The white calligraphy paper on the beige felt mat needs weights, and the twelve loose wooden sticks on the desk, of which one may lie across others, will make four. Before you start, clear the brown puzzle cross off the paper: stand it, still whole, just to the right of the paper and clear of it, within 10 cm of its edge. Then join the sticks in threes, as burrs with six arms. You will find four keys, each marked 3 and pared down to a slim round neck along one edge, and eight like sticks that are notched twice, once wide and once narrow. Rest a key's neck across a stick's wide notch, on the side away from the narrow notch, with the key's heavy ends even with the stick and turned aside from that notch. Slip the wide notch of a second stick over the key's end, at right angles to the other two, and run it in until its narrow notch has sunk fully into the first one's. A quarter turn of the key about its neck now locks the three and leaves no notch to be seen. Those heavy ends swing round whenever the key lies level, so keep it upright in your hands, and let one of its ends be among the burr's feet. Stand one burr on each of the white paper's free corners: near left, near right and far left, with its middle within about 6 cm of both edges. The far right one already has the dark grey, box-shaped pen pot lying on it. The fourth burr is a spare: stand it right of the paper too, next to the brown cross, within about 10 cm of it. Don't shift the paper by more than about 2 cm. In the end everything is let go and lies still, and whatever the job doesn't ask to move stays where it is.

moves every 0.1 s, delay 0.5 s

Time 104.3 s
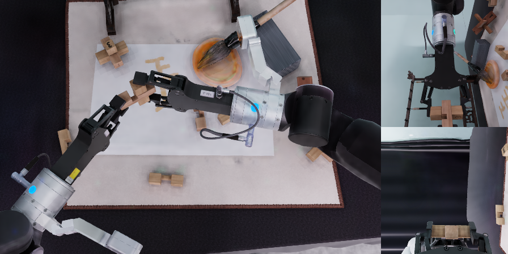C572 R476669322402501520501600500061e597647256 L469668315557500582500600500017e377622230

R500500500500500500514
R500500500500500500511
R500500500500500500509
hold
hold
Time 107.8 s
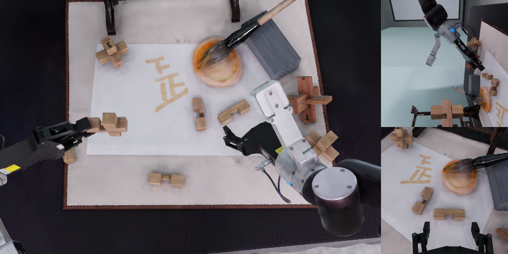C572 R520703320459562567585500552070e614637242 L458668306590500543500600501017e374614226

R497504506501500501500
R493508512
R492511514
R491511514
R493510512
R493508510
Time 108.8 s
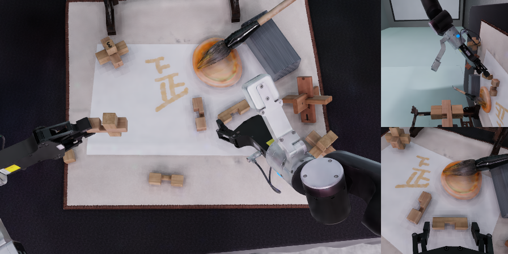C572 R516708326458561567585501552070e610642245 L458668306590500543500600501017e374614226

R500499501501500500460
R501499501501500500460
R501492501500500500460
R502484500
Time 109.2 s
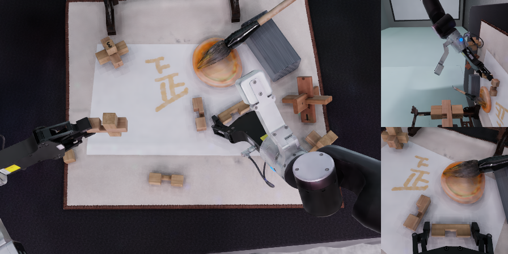C572 R515711328459561567585501552066e607644247 L458668306590500543500600501017e374614226

R496468502501498500490
R491460501500496500490
R480454500499487500490
R473453499498479500490
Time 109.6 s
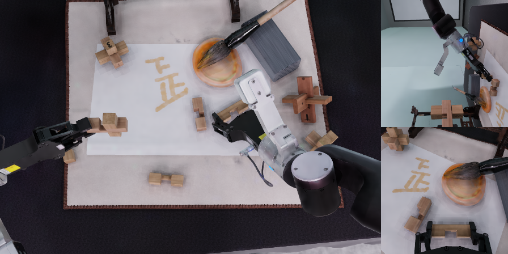C572 R514710328458561567585501552061e607644247 L458668306590500543500600501017e374614226

R469451501497476500490
R467451501497475500490
R466450502497475500490
R466451502497474500490
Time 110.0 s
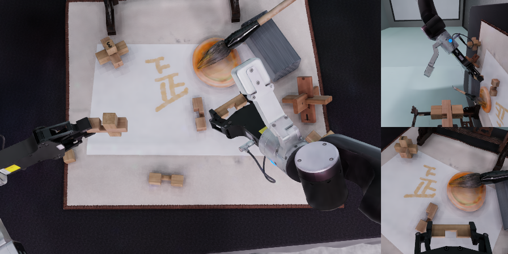C572 R511699326454563563582502558061e609640249 L458668306590500543500600501017e374614226

R465452502498474500490e474477537
R465453501497475500490e468473538
R465455500497477501490 L506500508
R467458501498478500490 L512500515
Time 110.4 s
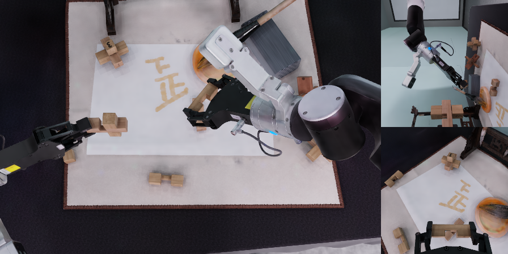C572 R498682323436567537556508583061e607631259 L458668306590500543500600501017e374614226

R470465500499484499490 L518499524
R471471501500491499490 L521499528
R483492500500496500490 L518498524
R493509500 L513498517
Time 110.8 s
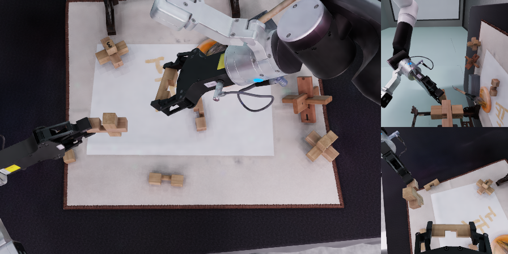C572 R483664321427568505520515597061e597622273 L458668306590500543500600501017e374614227

R500512500 L505499509
R500506499 L501499504
L499500502
hold
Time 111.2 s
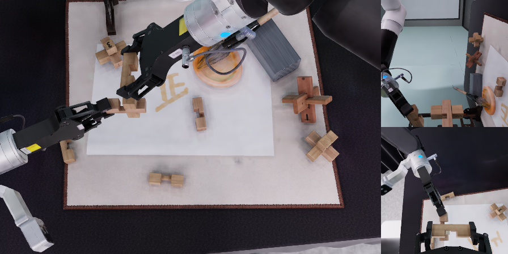C572 R472652320428568488501518598061e585612282 L465669315590500543500600501017e377618233

hold
hold
hold
hold
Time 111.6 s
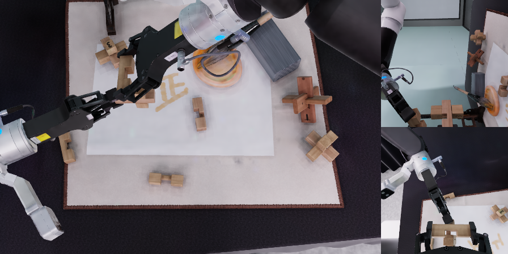C572 R471655320428568488500518598061e583613283 L468668318590500543500600501017e378620236

hold
R500502500
R501505500500502499490
R501506499
R501506498500502499490
R501506500
R501506499
R502505500
R502504500
R502502498
R502501495
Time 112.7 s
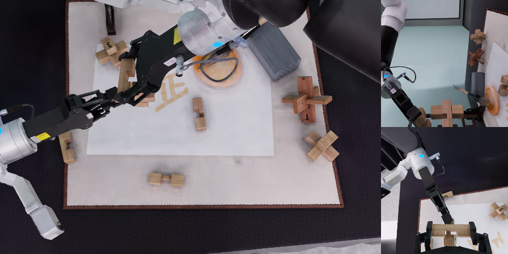C572 R471657320428569490503517599061e584614282 L468668318590500543500600501017e378620236

R502501495
R501500496501500500490
R501500497504500500490
R501500497506500500490
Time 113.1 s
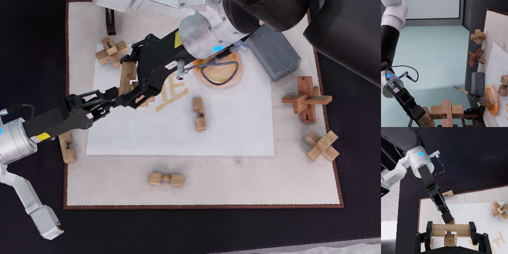C572 R471659320428569491503517599061e584615282 L468668318590500543500600501017e378620236

R501501497506500500490
R501502497507500500490
R501503497507500499490
R501503498506499499490
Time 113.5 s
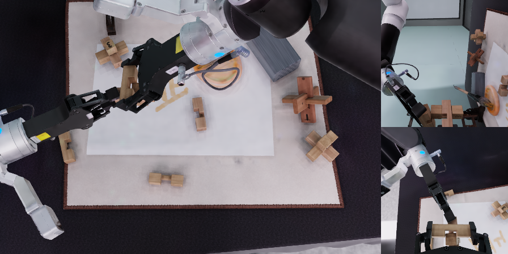C572 R472659318428569492504515599061e586616281 L468668318590500543500600501017e378620236

R501505499503497500490
R503507499500496500490
R503506499
R502506499
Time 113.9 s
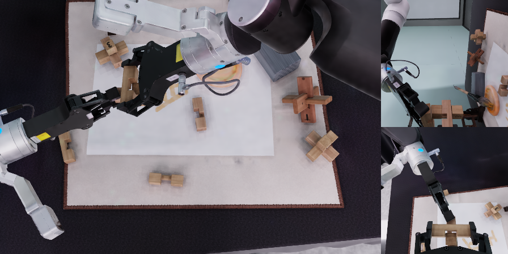C572 R472660318429570500504504600061e588616280 L468668318590500543500600501017e378620236

R502507499
R502506499
R501506499
R501507499
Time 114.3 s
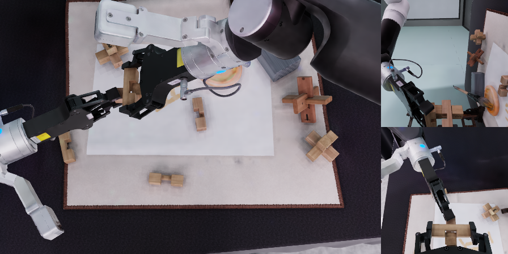C572 R472661318429570501501500600061e589617280 L468668318590500543500600501017e378620236

R500507498500500500490
R499505498500500501490
R498503498499499505490
R499502498499499508490
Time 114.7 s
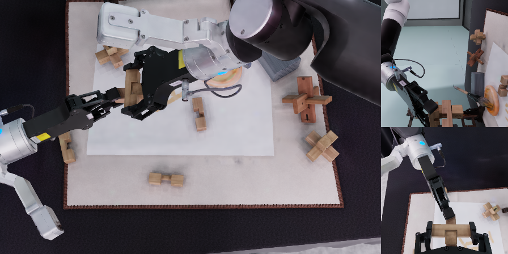C572 R473663318429570501500499600061e589617279 L468668318590500543500600501017e378620236

R500502500499499508490
R501502501499498508490
R501502502499498505490
R501503503
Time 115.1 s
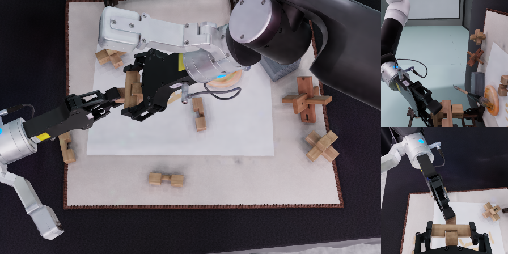C572 R472665318427569501500499600061e589618279 L468668318590500543500600501017e378620236

R500504502
R500506501500499500490
R501508499
R502508499500502499490
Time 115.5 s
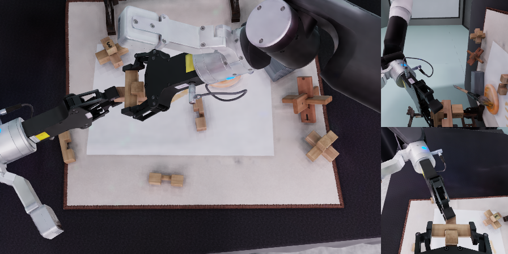C572 R472665319420560499498499600061e591622277 L467668318590500544499600501017e378620236

R502507499
R501504499
hold
hold
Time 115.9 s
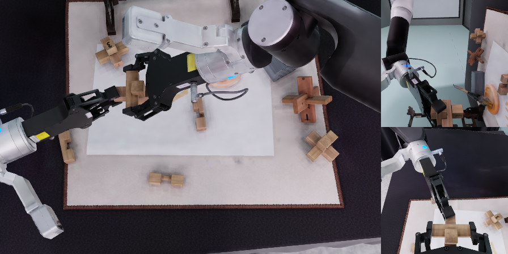C572 R472666319420559498497500600061e591622277 L467668318590500544500600501017e378620236

hold
R501501500499500500514
R501500500499500500511
R500500500500500500509
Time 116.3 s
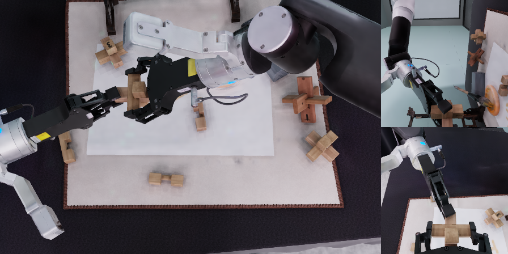C572 R472668319420560499499499600061e592623276 L468668318590500543500600501017e378620236

hold
hold
hold
hold
R507495500
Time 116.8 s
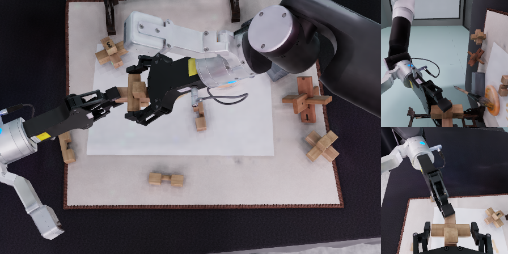C572 R473668319420560499499500600070e592623276 L468668318590500543500600501017e378620236

R513491500
R523481502500501504500
R529474502500500507500
R528474504501501508462
R521477503501501509462
R505490501500500506474
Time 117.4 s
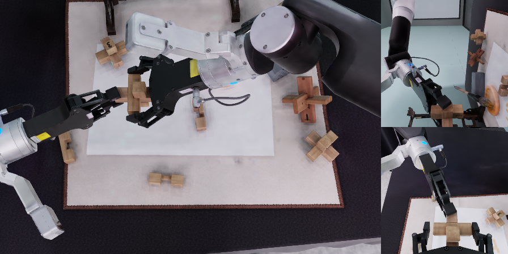C572 R475667318420560498498500600070e594622275 L468668318590500543500600501017e378620236

R492504501500500501493
R490505499
R496502499
hold
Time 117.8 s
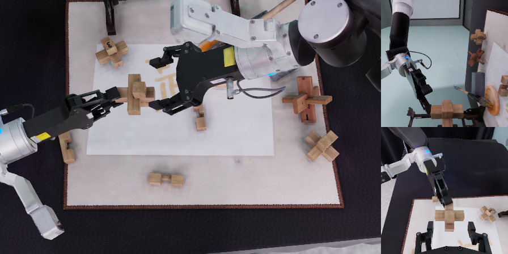C572 R484658319414551499498500600049e601621270 L468668318590500543500600501017e378620236

hold
hold
hold
R495502500
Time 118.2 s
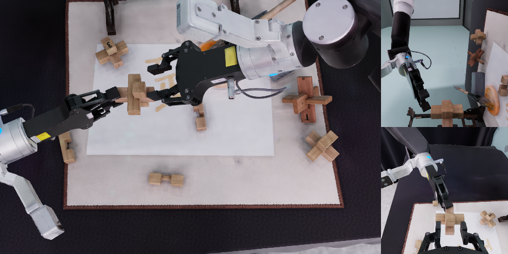C572 R482657319413549499498499600033e601622270 L468668318590500543500600501017e378620236

R490504500501501500500
R487506499
R486508497
R487507498
R489506499
R492504500
R494503499
